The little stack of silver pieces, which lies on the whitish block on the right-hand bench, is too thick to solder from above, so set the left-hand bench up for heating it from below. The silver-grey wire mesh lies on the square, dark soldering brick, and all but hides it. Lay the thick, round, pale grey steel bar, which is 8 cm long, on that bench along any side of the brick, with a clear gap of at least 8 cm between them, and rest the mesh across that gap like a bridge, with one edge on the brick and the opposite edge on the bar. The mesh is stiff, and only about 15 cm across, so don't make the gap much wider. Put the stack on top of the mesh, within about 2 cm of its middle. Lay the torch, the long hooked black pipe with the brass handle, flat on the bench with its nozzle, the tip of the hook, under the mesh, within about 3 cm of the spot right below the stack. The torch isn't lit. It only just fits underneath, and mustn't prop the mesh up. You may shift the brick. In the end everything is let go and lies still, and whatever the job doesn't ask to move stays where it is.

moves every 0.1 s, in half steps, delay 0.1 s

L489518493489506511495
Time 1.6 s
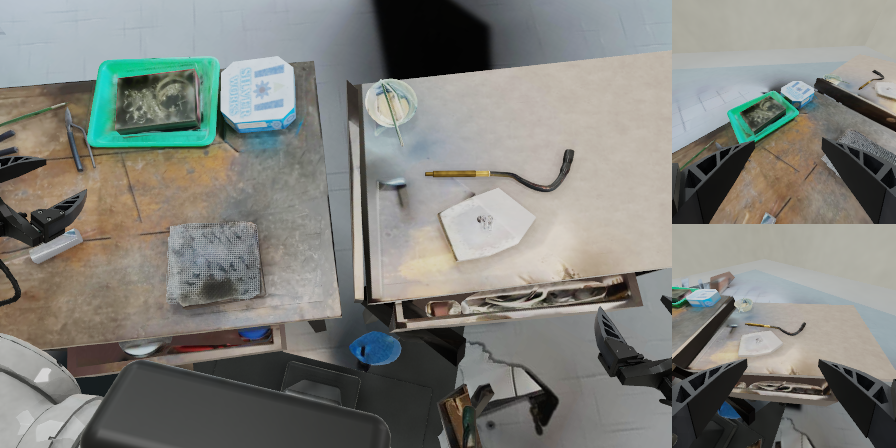C574 R603671269486557581599501516089e575602154 L405669317547559565581500441090e410651209

L478536486479512523495
L465558478466522538488e393430497
L456574473455528548490e370404508
L452582466450530552487
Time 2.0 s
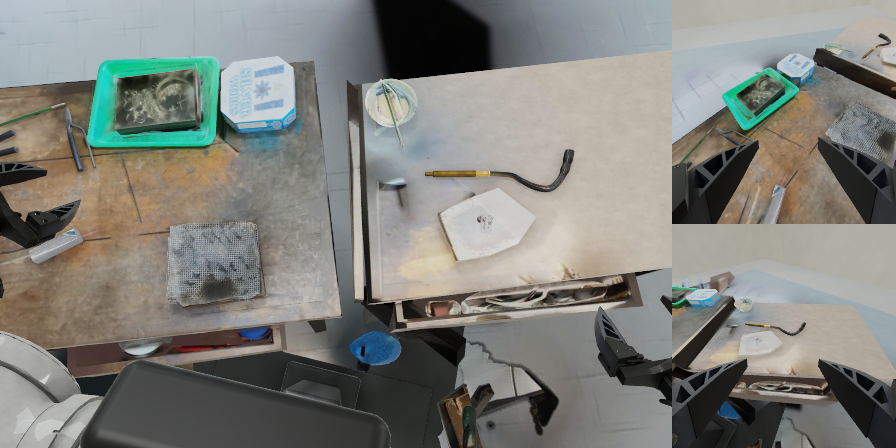C574 R603671269486557581599501516089e575602154 L398680313537582544572505431077e396641211

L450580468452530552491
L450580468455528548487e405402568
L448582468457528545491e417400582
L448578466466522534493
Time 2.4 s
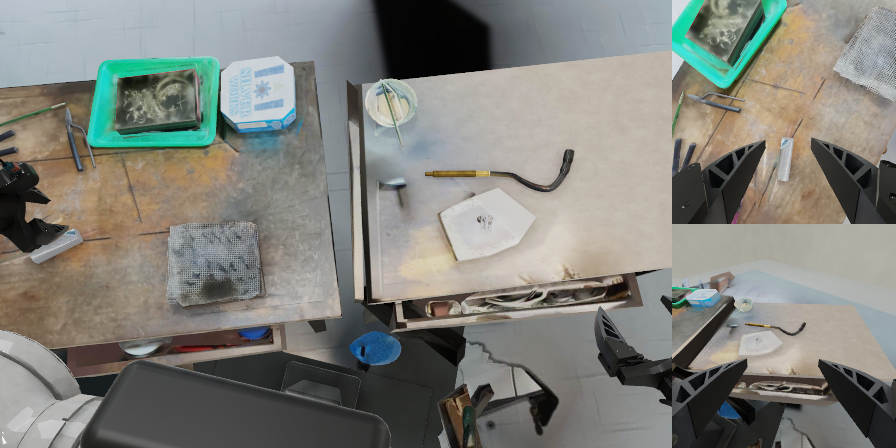C574 R603671269486557581599501516089e575602154 L388697307509599510556503417060e378625221

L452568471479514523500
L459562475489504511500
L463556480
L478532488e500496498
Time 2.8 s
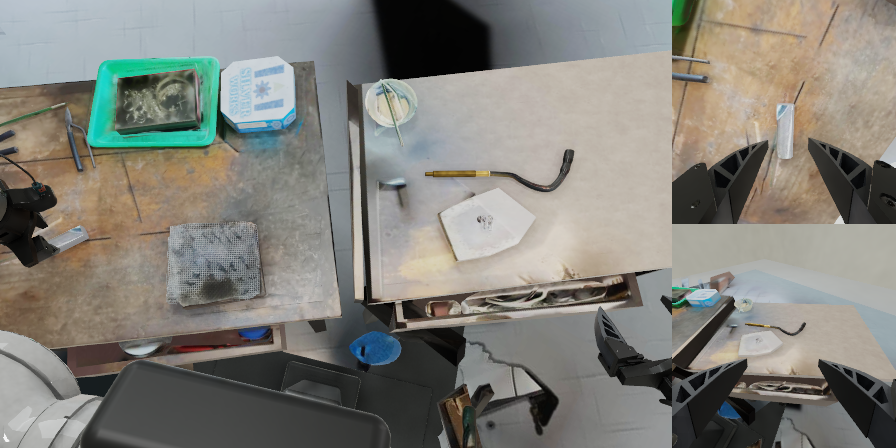C574 R603671269486557581599501516089e575602154 L379710302500600500551500414058e373619228

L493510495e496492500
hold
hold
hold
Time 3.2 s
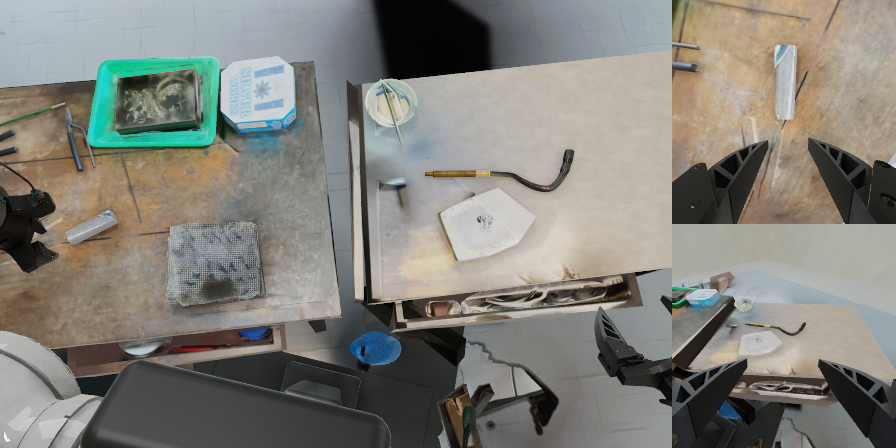C574 R603671269486557581599501516089e575602154 L378711302500600500551500414058e373619227

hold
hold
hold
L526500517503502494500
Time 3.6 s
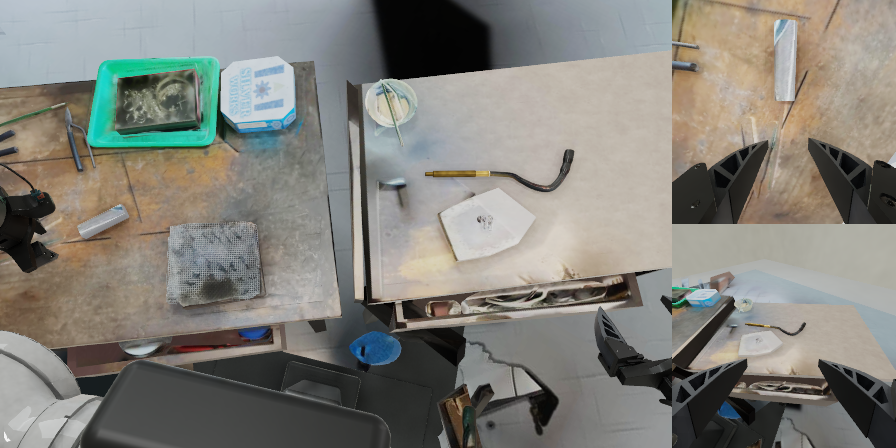C574 R603671269486557581599501516089e575602154 L378711302500600500551500414058e373619228

L550498534507504487500
L564496543508504485500
L564496545510502487500
L564496545510502487500
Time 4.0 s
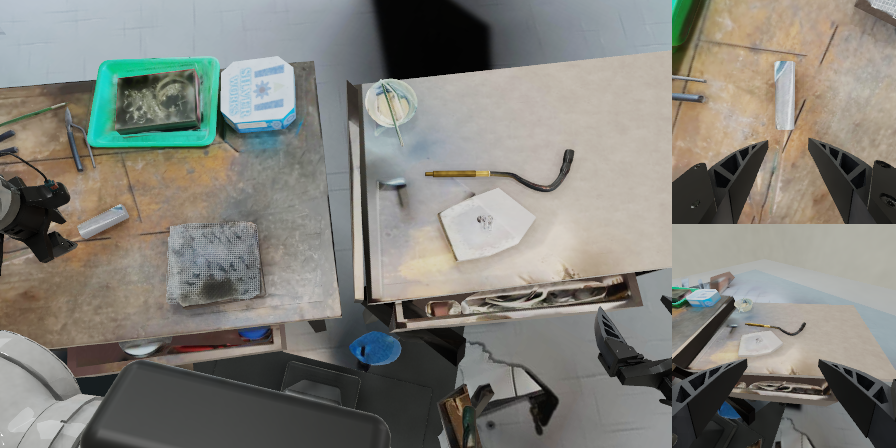C574 R603671269486557581599501516089e575602154 L389711309509600505549500413058e374622231

L566498543508504485500
L542518527505502491500
L518536514
L508538503
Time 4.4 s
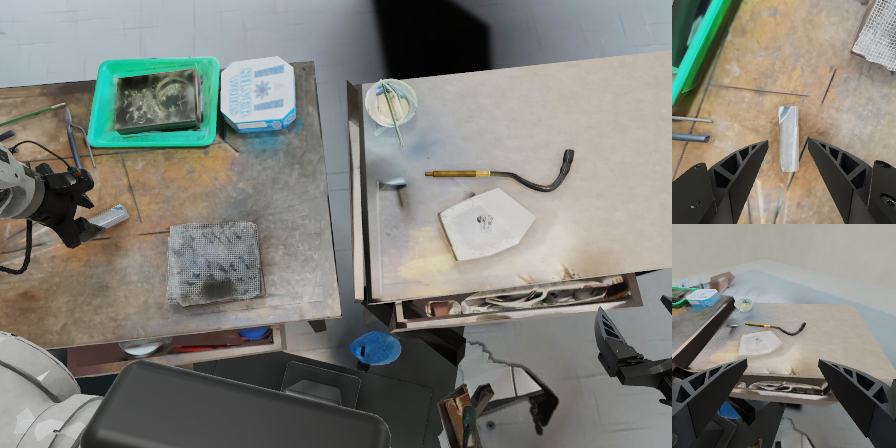C574 R603671269486557581599501516089e575602154 L397715314515599508548500412058e376626234

L504532503
L502518504502500498460
L502504502500500498460
L502500502500500500460
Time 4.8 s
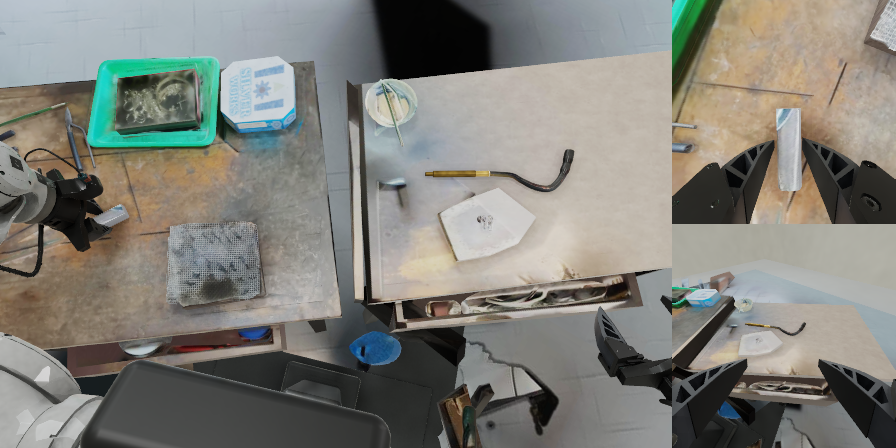C574 R603671269486557581599501516089e575602154 L397719314515598508548500412025e377628235

L502498502500500500475
L502498502500500500475
L502500502500500500475
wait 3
L502476502
L502454502
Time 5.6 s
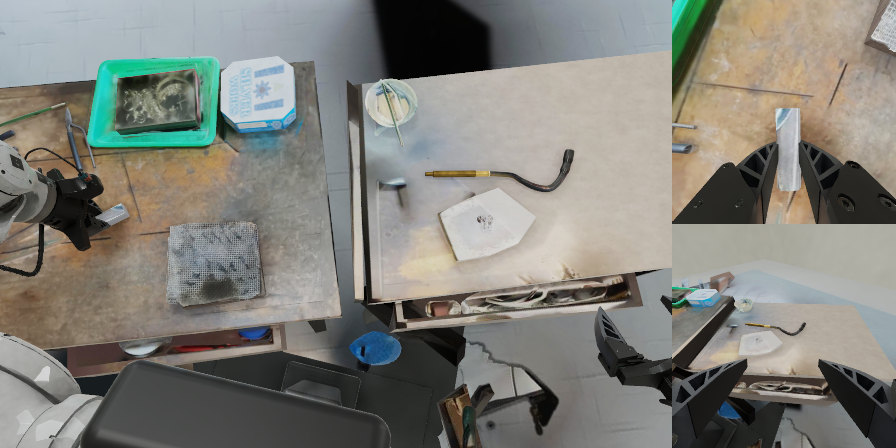C574 R603671269486557581599501516089e575602154 L398718314515599507549499413025e376627235

L512426503502508500490
L526412497502516500490
L573444491502542500490
L615482486500566500490
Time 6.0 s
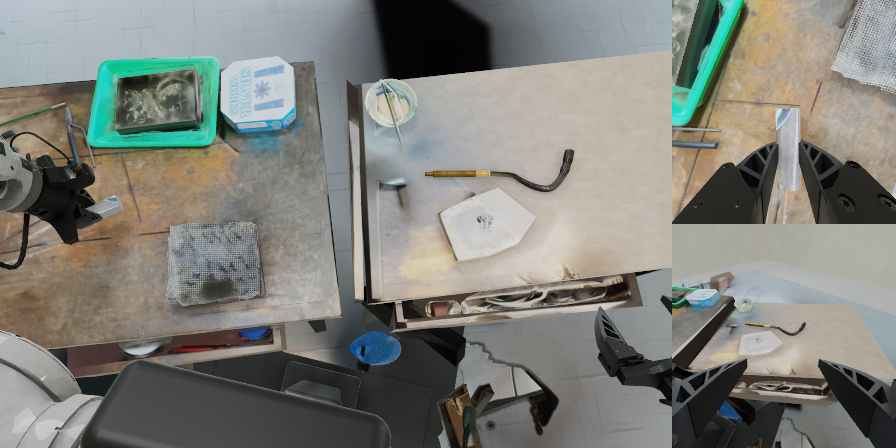C574 R603671269486557581599501516089e575602154 L405704314516598507535501406025e374622237

L637496482498574500490
L634492490502574500490
L634490494504576500490
L635488498504576500490
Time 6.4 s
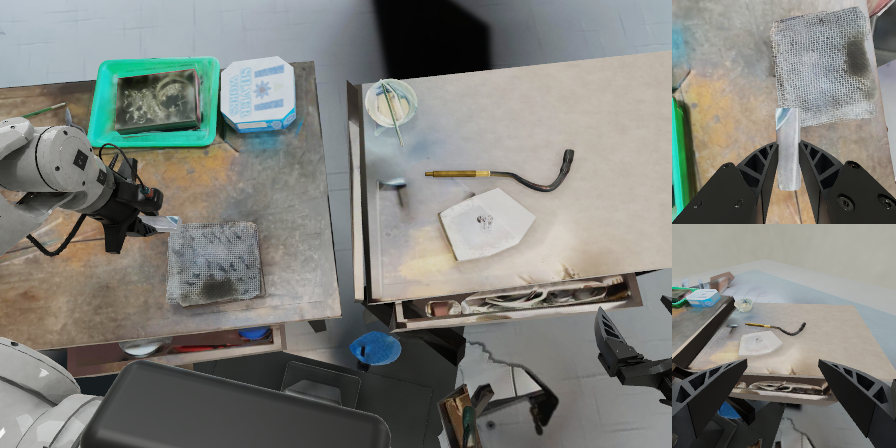C574 R603671269486557581599501516089e575602154 L432706307516599494481497402025e375621252

L644484505505574495490
L652484504505572493490e575572586
L651488498503572496490e586560592
L647488499504574498490
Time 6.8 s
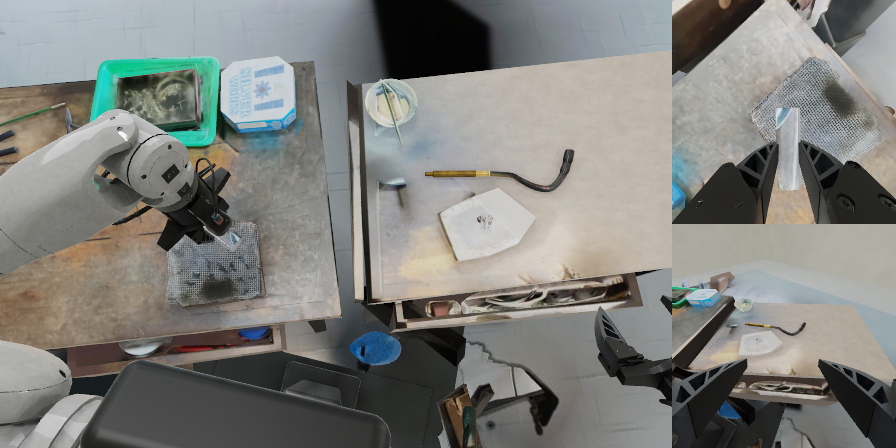C574 R603671269486557581599501516089e575602154 L459705305511598487432498426025e388632269

L649488498503574496490
L643488499504574498490
L627502499504566498490
L615514498504560498490
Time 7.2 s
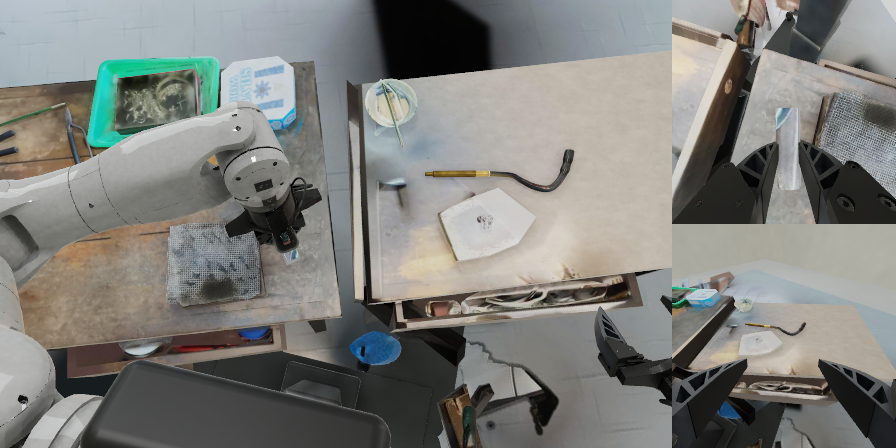C574 R603671269486557581599501516089e575602154 L487706303505598483405500470025e407635287

L566542496502532500490e571496538
L528560499500510500490e532494518
L500538504
L502508502
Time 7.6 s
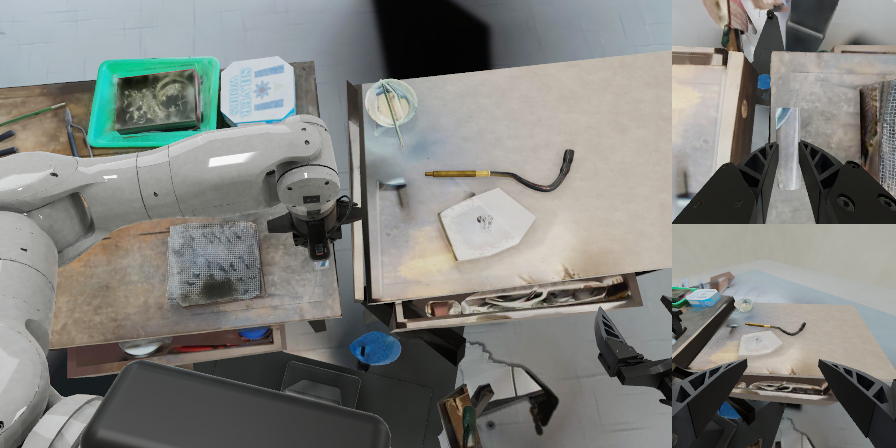C574 R603671269486557581599501516089e575602154 L495715302502598482401499484025e418635293

L506496501
L504496500
L504496500
L504498502
L504498502
L504498500
L504496500
L504496500
L504496500
L504498500
L504498502
L504498502
L504498502
L504498500
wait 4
L499516506
L495534513502498500490
L493528505500498502516
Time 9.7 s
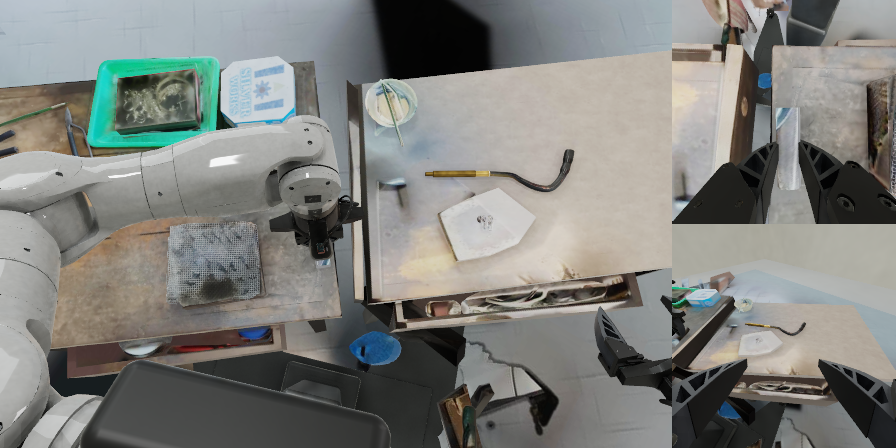C574 R603671269486557581599501516089e575602154 L495718304503599484401501484025e419635294

L495512495498500500516e502478516
L500502496498500500512e500476518
L491500509
L494502503
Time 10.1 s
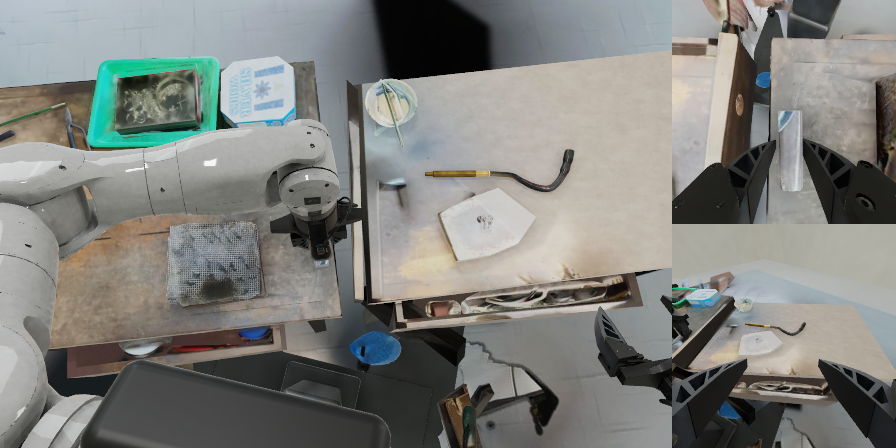C574 R603671269486557581599501516089e575602154 L495719304504598483401501484039e419633295

L494504499
L494504499
L496504498
L496502498
L496502497
L494502497
L494504499
L494504499
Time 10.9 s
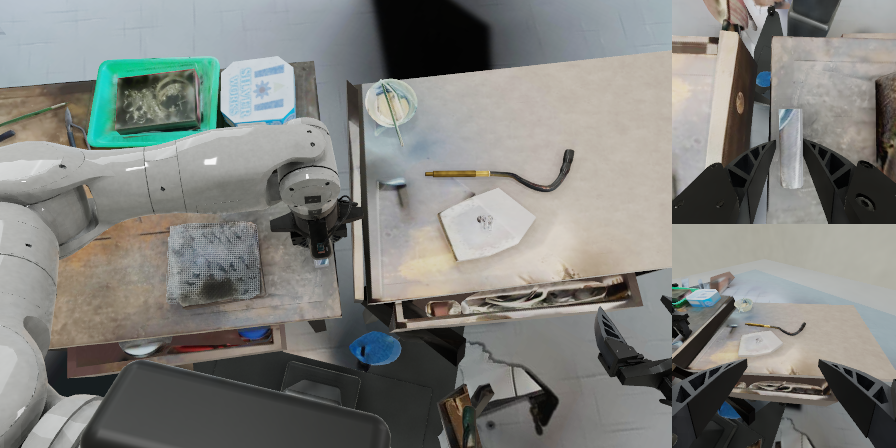C574 R603671269486557581599501516089e577602155 L495719304503598483401500484039e419633296

L494504499
L494504499
L494504499
L494504499
L496502498
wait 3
R493512525493484493500 L498478498
R484524548488470485500 L498456498
R474534582481450476491 L499424508504498498500
R468548601474438471491 L493404511e475442525
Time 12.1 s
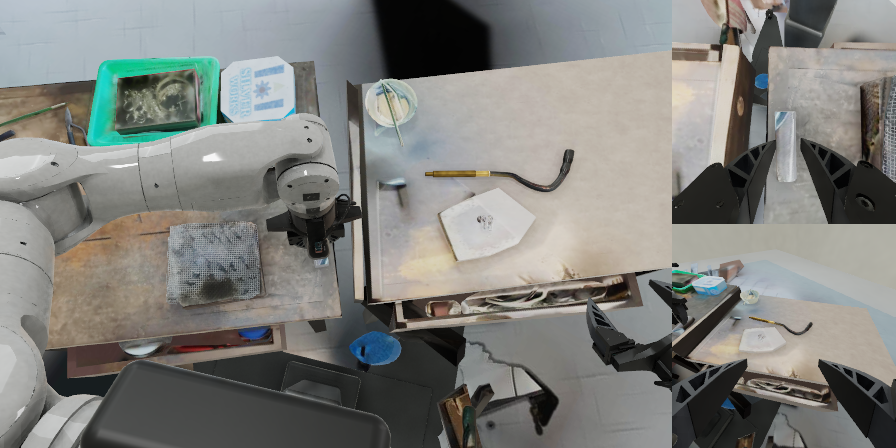C574 R600676277477566571593493536085e588601167 L494711303502598482401499483039e415629296

R463548613474432469489 L453420530509492495500e435432510
R463550609474434467493 L412444555515486492500
R465548609474434467491 L382472558515480492500
R465548609472432467493 L378482561517478492500
